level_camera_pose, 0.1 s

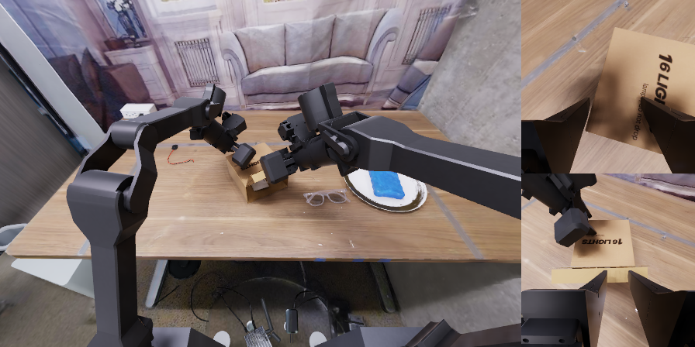R 63 354 380, -34 71 61, 87 -1 49, 25. L -76 440 501, 37 85 37, 71 0 -70, 61. Camera 542, -1 73 69, 100 1 0
R516588345466571561587499549025 L481610375537585537571500430061

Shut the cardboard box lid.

R515587348468574559587499549026 L481612375536586536571500430061
